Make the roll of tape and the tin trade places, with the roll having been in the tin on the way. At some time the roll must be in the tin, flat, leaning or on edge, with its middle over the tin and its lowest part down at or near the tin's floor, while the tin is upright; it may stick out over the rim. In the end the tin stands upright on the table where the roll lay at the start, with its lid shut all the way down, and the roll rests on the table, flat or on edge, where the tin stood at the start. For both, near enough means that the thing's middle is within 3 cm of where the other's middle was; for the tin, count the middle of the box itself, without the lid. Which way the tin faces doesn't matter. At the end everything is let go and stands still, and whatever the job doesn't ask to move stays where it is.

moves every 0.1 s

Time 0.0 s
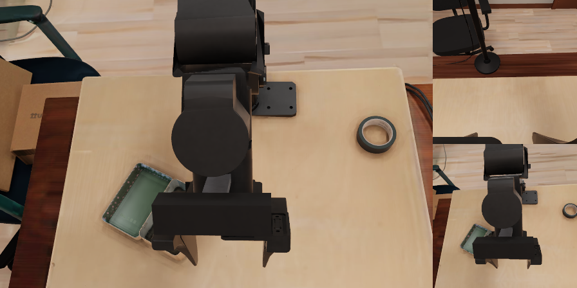C564 R492631279497566425400501504073

R506503508503501500460
R512507515505502499460
R519511525508503498473
R522513530510505498494
R528521541514507498510
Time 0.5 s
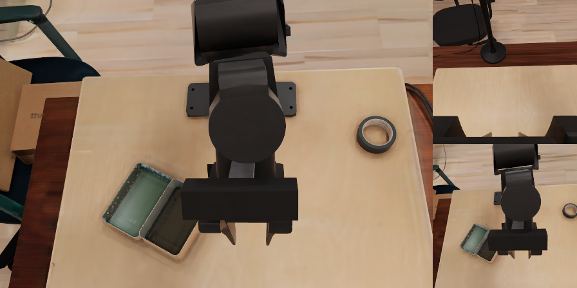C564 R499633286499572431400502504033

R532527547517509498500
R536531553519511498500
R537535556520513498500
R537537557521514498500
R537536557521515498500
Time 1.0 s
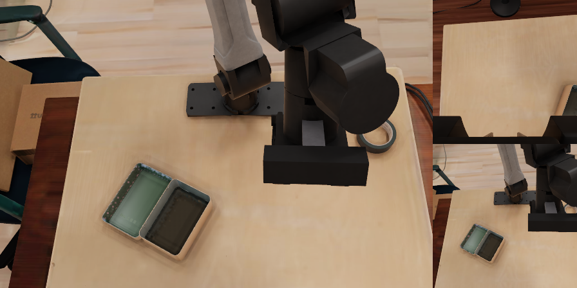C564 R517641309499587451400504509032

R538536556521516498500
R539539556522516498500
R539544557523516499500
R539546558524516499500
R534546554523515499500
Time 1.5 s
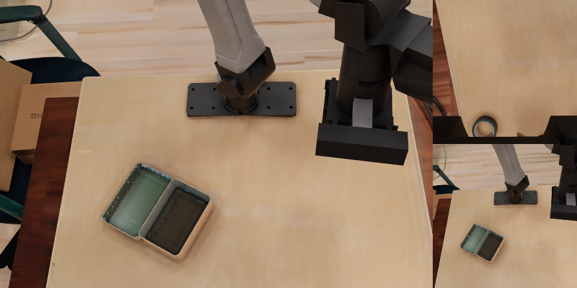C564 R535653330499597474402504521032

R529545550522514500500
R523541541519512500500
R517537536518510501500
R511534531516508502500
R508532528514506503500
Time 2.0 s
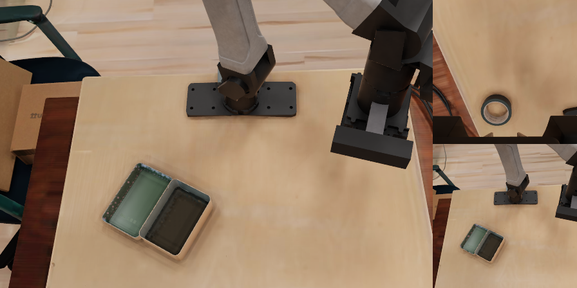C564 R546664342501600491405504532032

R501524522511504504500
R496518517508503504500
R494513512506502504500
R493513510505501504500
R492512509505500505500
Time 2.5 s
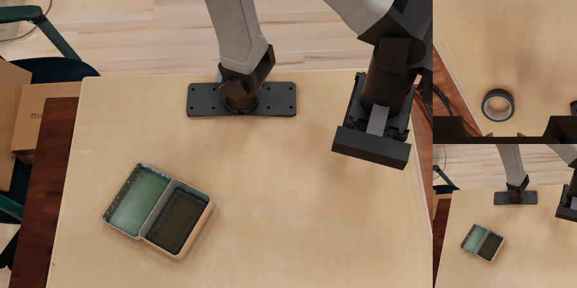C564 R548667344501600496406503535032

R491512509504500505500
R493510507504500504500
R495506505502500503500
R498503502
R499501501
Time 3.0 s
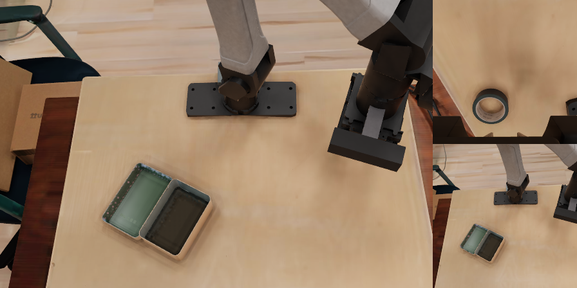C564 R546669346498600499406499535032

hold
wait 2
R498508500
R498515500
R498522500
R499524499
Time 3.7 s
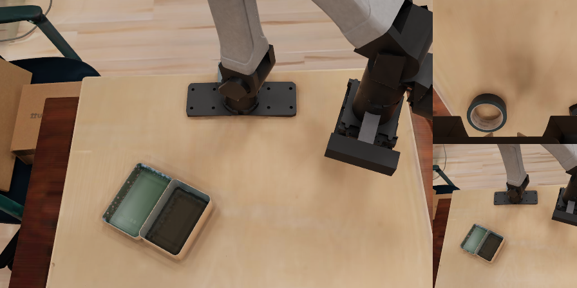C564 R546675347497600500406498535032

R500522499
R501520498
R502517497
R503515497
R502509498
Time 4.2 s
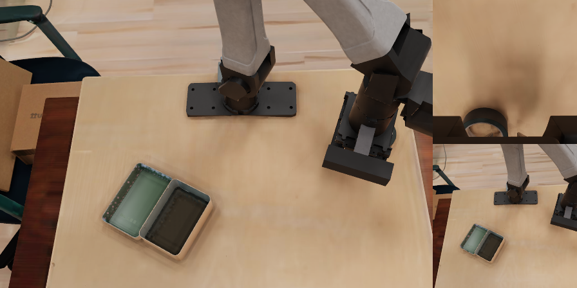C564 R546683347497600500406497535032

R502503498
R502500498
R503499497
R502499498
R503499498
R502499498
R502499498
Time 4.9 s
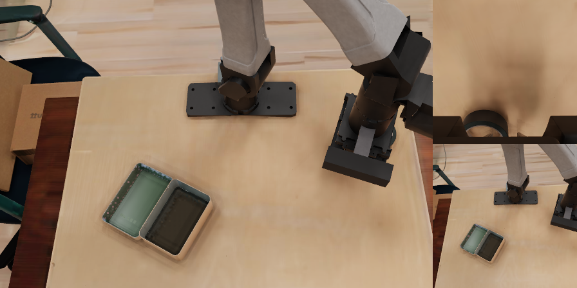C564 R546684347497600500406497535032

R501499498
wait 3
R501499499500500499468
R501499499500500499468
R501499499500500499483
R500499500500500500492
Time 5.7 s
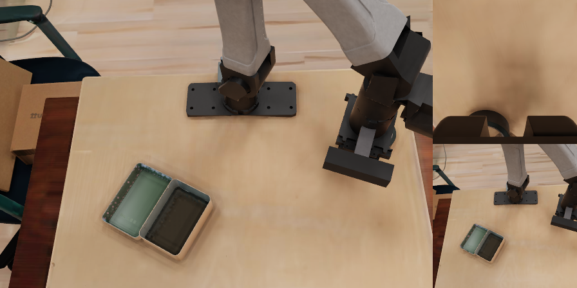C564 R546684347497600500406498535009

R500500500500499500492
R500500500500500500492
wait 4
R500491499
R500483499
R499473497499504500492
R503466492497509498492
R498459483496518498492
R491456476495526500492
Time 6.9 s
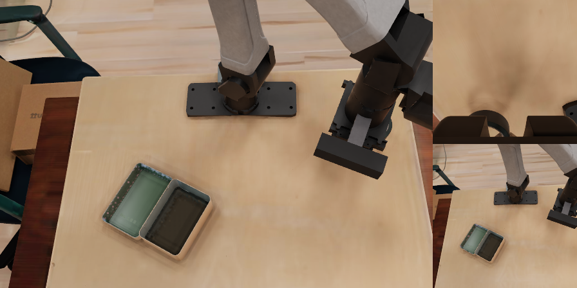C564 R542674346493600502410492544009

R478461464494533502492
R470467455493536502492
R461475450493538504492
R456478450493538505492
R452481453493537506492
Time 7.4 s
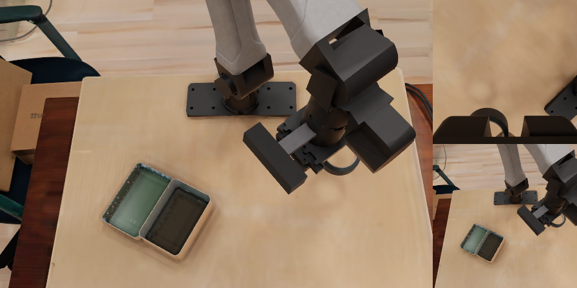C564 R526663330487599504445490583003

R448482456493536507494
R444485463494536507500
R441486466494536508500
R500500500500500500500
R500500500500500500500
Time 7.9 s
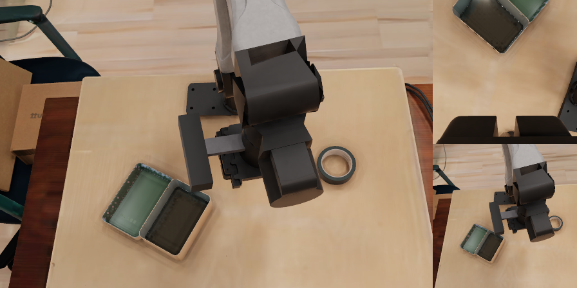C564 R510660320482598505478491597000

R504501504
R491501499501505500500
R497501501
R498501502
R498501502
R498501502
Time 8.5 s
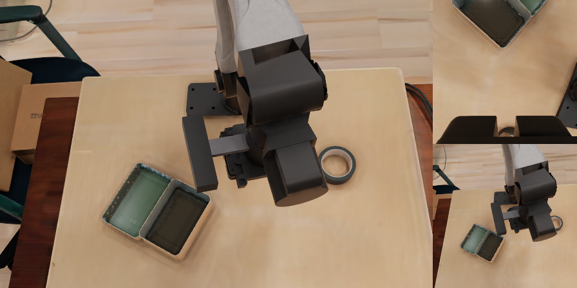C564 R510660320483598505479491597000

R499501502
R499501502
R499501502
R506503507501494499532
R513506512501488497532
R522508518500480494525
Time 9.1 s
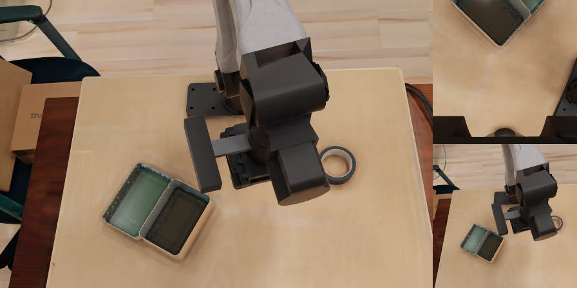C564 R511662322483598506473489596032

R529508520499475492500
R533508523500472490500
R535509524501471490500
R531508522501474491500
R527506520501477492500
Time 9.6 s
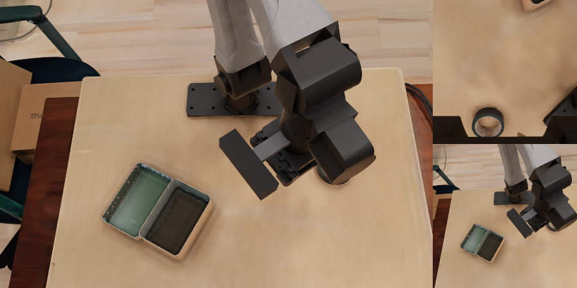C564 R522667330491600502441493580033

R522504516500481492500
R520503514500484493500
R514501510500489495500
R509499506500494496500
R506498502500497497500
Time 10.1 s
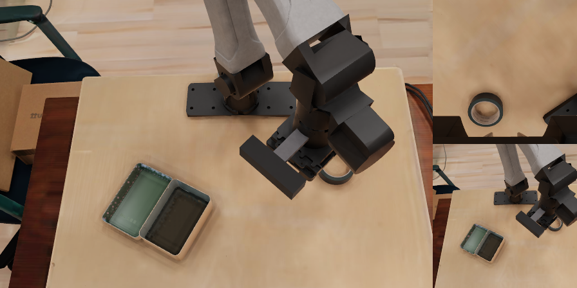C564 R527668334495600502429495570033

R505498502499498497500
R505498501499498498500
R505498501
R504499500
R503499500
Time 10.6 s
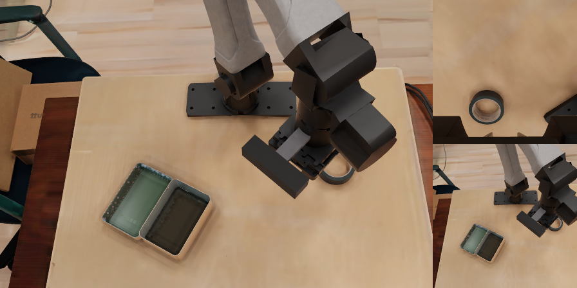C564 R528668335497600502428496569033

hold
hold
hold
hold
R502507500
R504515500
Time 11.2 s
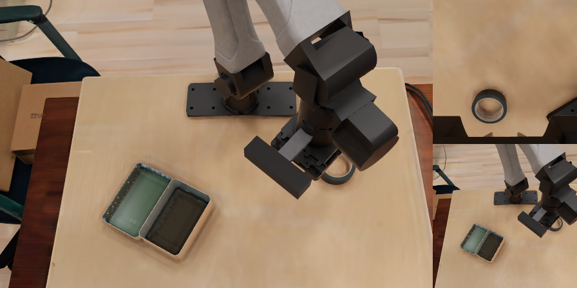C564 R529669334498600500427499568033

R502524503
R500530505503501502500
R499530505504502502500
R498528504504502503500
R498524503503502503500
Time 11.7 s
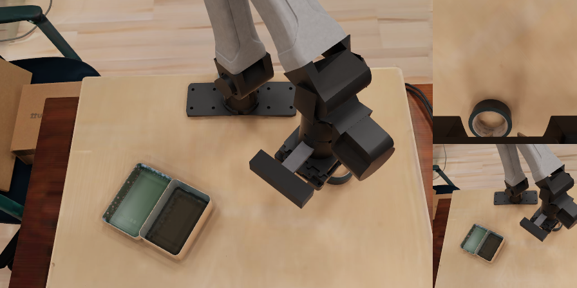C564 R530678334500600498426501567033

R499522502503502503500
R498515503503503503500
R497509504503503503500
R497506503503503502500
R497505502503502502500
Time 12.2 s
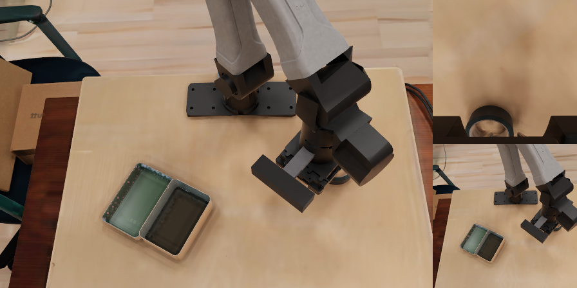C564 R531682334499600499426500567033

R497505502502502502500
R497505502502502502500
R497504502502502502500
R498503501
hold
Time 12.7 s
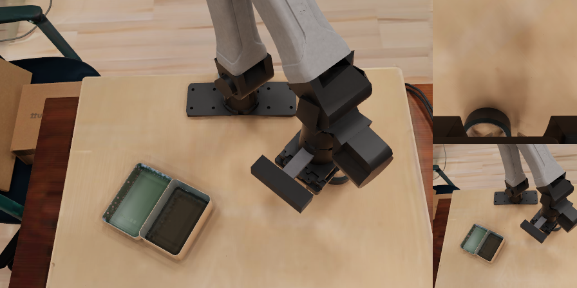C564 R530683335498600501427497568033

hold
hold
hold
R499500500500500500468
R499500500500500500468
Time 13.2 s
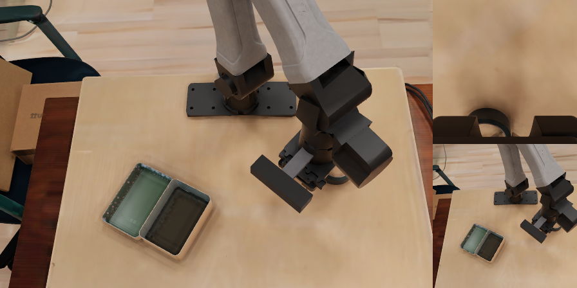C564 R530683335498600501427497568013

R500500500500500500483
R500500500500500500492
R499500500500500500492
R499500500500500500492
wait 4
R499492500
R499483500
R497472496499505501492
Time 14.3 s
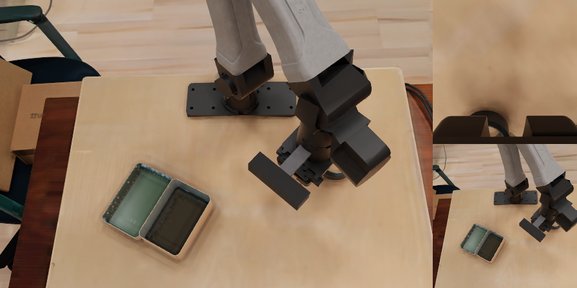C564 R528682337495600505428493569008

R499464489496510501492
R495454475492520500492
R486450469491527502492
R471455462491533504492
R462463457490534506492
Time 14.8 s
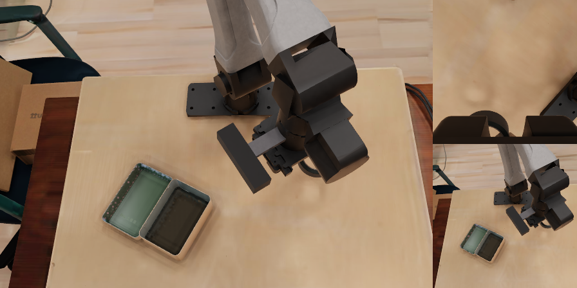C564 R520667332491599508453488588008

R453470457491535507493
R449474460492534509493
R444478464493533509493
R441482466494533510493
R438488472495533511493
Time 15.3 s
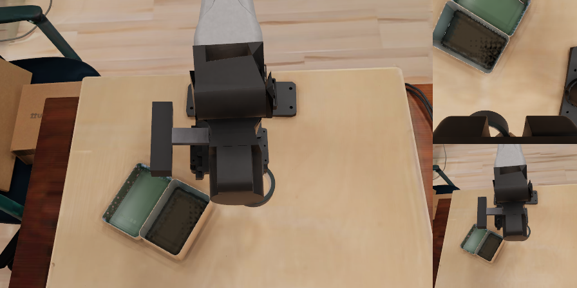C564 R497661319484598510504491600008

R437491476496533511493
R440495481496531510493
R443498482496529510493
R454502483495523509493
R462505484496519508493
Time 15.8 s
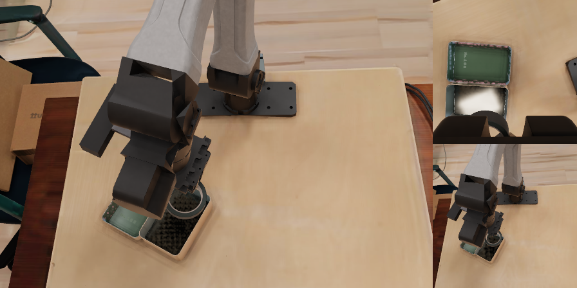C564 R476663315480596517544494590008

R474509487496511506493
R481513490497506504493
R490509495499502502493
R496506500
R497501499
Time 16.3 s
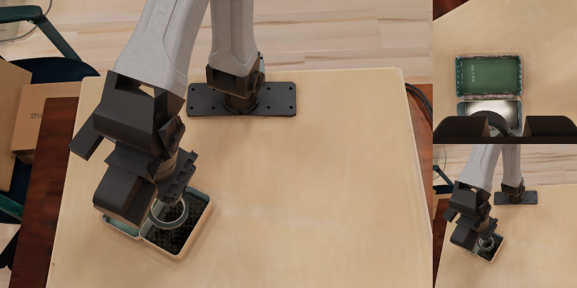C564 R471667312478596516551497586008

R497500499
R497500499
R498500498
R498500498
R498500498
R499499499
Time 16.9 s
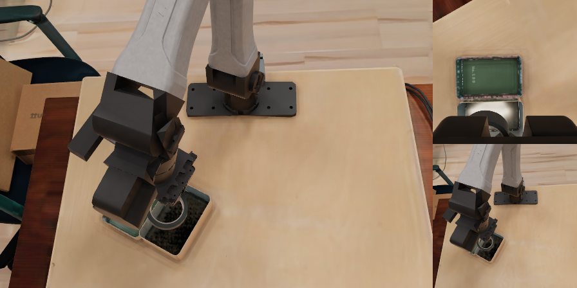C564 R470667312477596516551497586008

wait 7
R501504496
R502509493499498500493
R503513493
R505517497502497499493
R508520500503497499493
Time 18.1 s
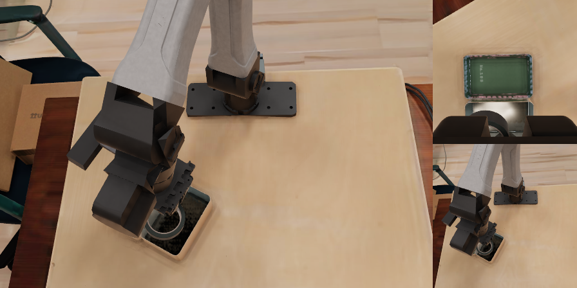C564 R469670309476596513550501587008

R509521501503498499493
R509520503503499498493
R508520504502500498493
R506519504499500493493
R506518505497500488493
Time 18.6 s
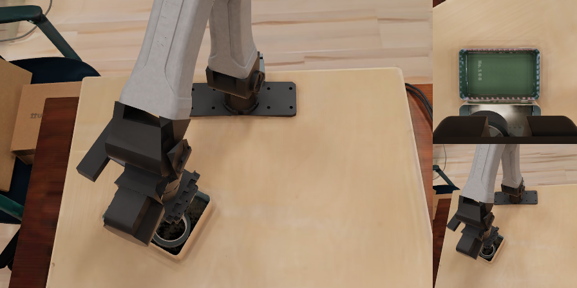C564 R470676308477597511549502587008

R507516505495499484493
R508516506495498481493
R510514505495496481493
R511513504494496482493
R512509503496496486493
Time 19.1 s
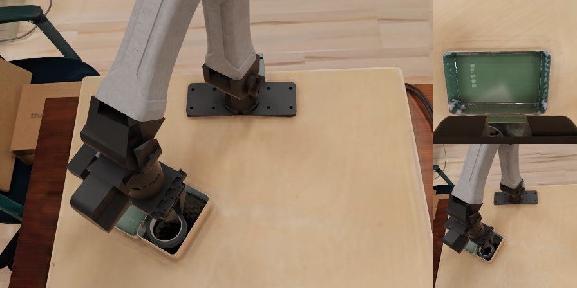C564 R468681309493600504551500586008

R513506503498496490493
R512504502499497493493
R510504503500498495493
R508504503500498496493
R507504503500499496493
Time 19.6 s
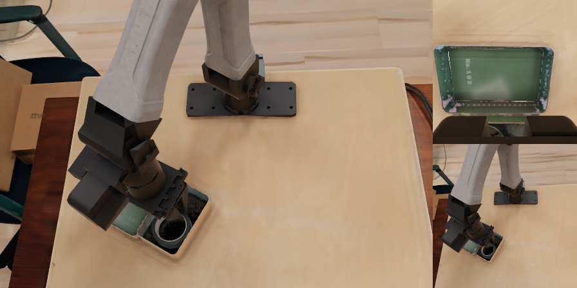C564 R470681309498600502549499587008

R505503502
R503502501
R502501500
hold
hold
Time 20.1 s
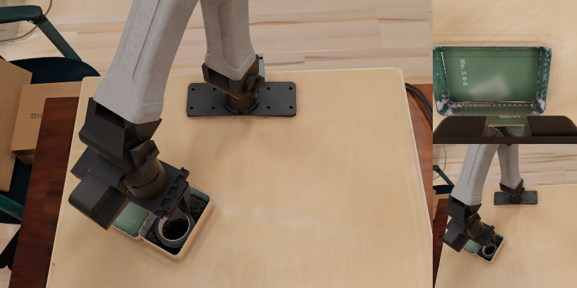C564 R471682309501600502548498588008

R501500501500500500525
R501500501500500500525
R500500501500500500521
hold
hold
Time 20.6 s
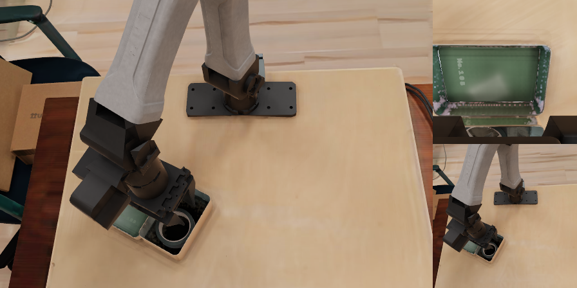C564 R472682310501600502548498588031

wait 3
R498495498
R497490496
R497484495
R495478492
R494472491498500503500
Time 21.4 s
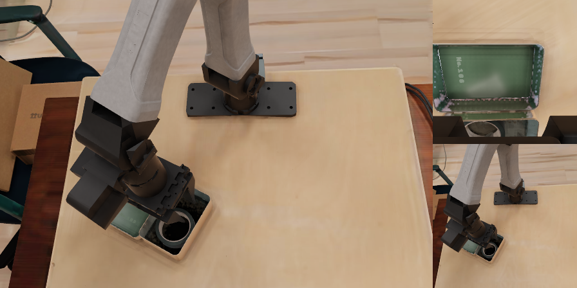C564 R472679310503600504548495587031

R495468493497500503500
R499470503497500504500
R501473510496500504500
R504481518496500504500
R506490523497499503500
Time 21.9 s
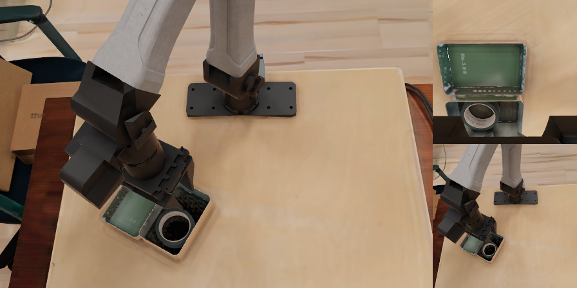C564 R473671313501600501549499587031

R509504523
R508514519
R504518511
R500517504
R499514500
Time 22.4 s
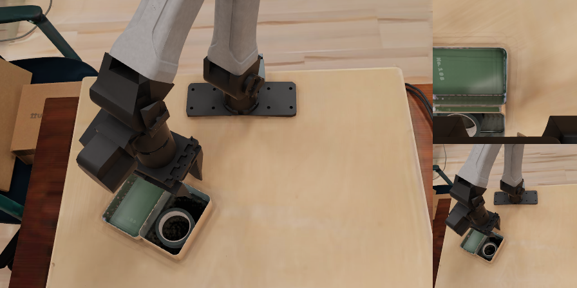C564 R475676318501600501548499588031

R499514500
R500511501
R501507503
R501503502
R501502502
R501502502
R501502502
R501502502
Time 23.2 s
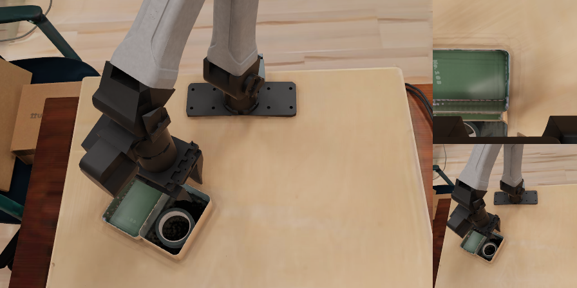C564 R475679318501600501548499588031

R501502501
hold
hold
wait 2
R499500500500501500469
R500500500500501500469
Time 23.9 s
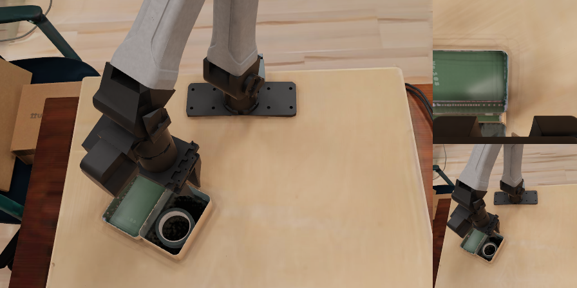C564 R475680319501600502548498588009

R500500500500500500483
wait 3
R500493500
R500486500
R500479499500495500499
R499474495498491501499
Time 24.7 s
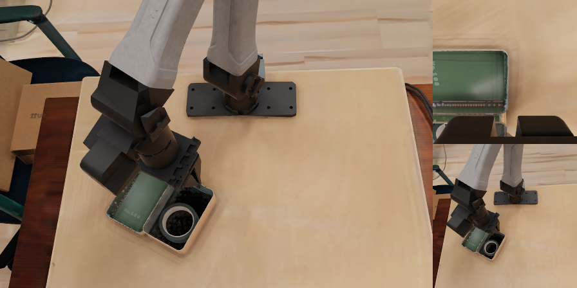C564 R476678321503600505547494588001

R503470490495482503499
R509467488494475503499
R520469487493468503499
R528473486493465502499
R535479487493463502499
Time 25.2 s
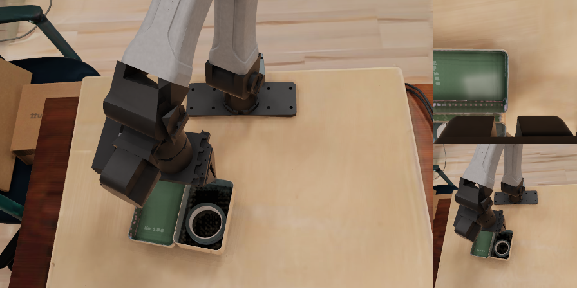C564 R485671319502600507514493599001

R537482487493463501499
R537483488493463501499
R538482489493463500499
R539484492494463499499
R539485495494463499499
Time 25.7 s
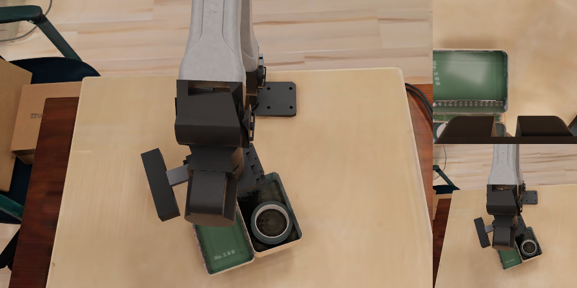C564 R501669318499600504464496593001

R539487500495464499499
R539488503496464499499
R538490507497464498499
R538490509497464498499
R536491514497464498499
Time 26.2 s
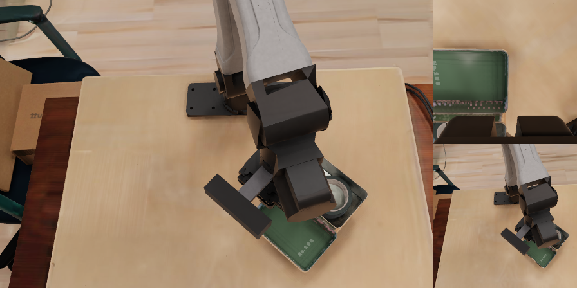C564 R517669324497600503424496565001

R535491516497463497499
R533492519497463497499
R533493521497463497499
R533494523498463497499
R533496522498464497499
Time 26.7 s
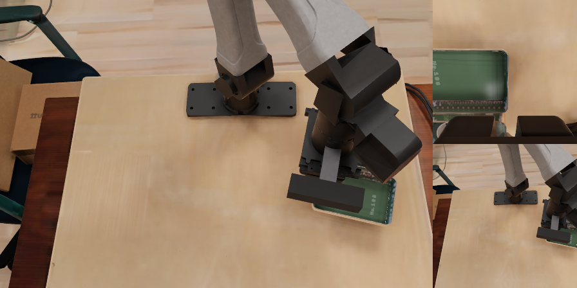C564 R529669335496600502402496520001

R530501518498467497499
R528506514498469496499
R520509508498474496499
R513511505499478497499
R505512503500483498499
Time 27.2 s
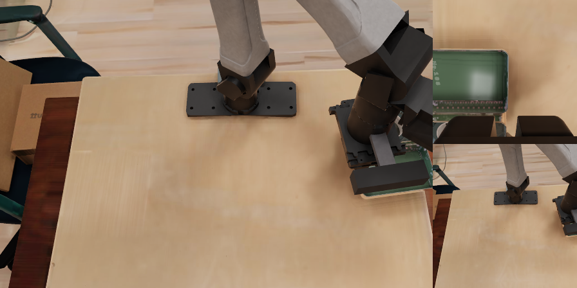C564 R538674340499600499401499485001

R502513504501486500499
R500512503501491500499
R501512502500494499499
R501507502500496499499
R501503502501496499499
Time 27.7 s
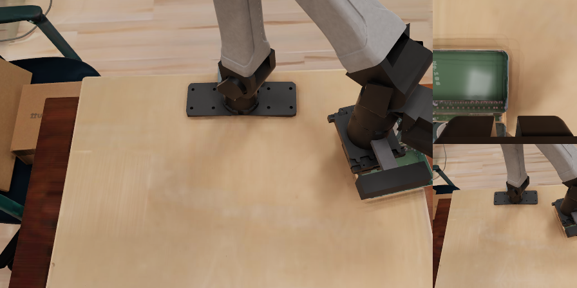C564 R538679340498600499402498478001

R502500501501497499499
R502500501501497499499
R502499501
R502499501
R502499501
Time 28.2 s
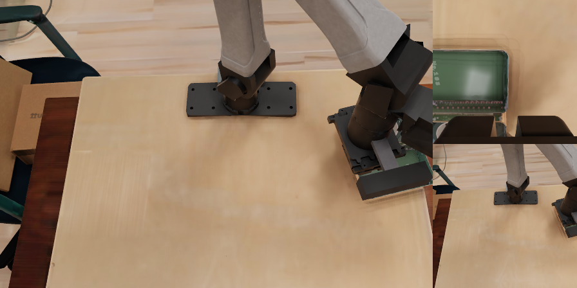C564 R538679340499600499403498477001

hold
hold
R502499500
R502499500
R502499500
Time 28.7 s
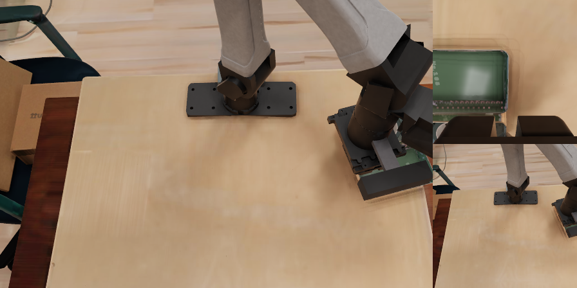C564 R537679341499600500403498475001

R502499500
R502499500500500499537
R501499500500500500537
R501499499499500500529
R501499499499501500508
R501499498
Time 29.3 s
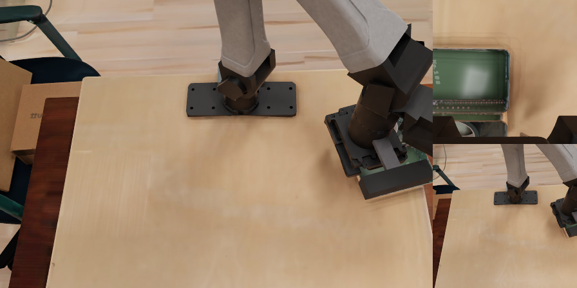C564 R538679341499600500403499475039

R501499498
R501499498
R501499498
R502495498
R504491497
R504486497
R502484498
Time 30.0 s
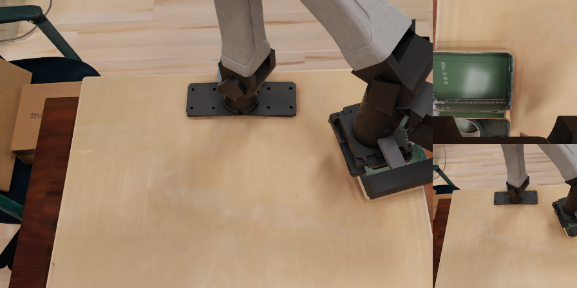C564 R539677340499600499403499475039

R503481501
R504478502
R509480505
R513484508
R515489509
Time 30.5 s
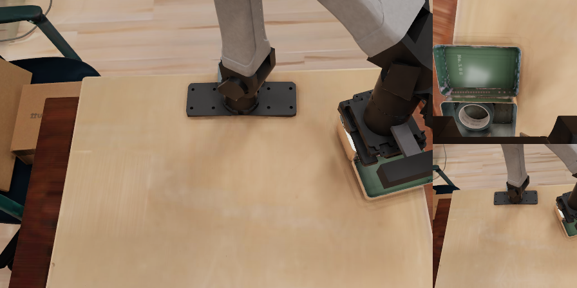C564 R542670342499600500404499473039

R515492509
R509495506
R503499504
R499500502
R498500501
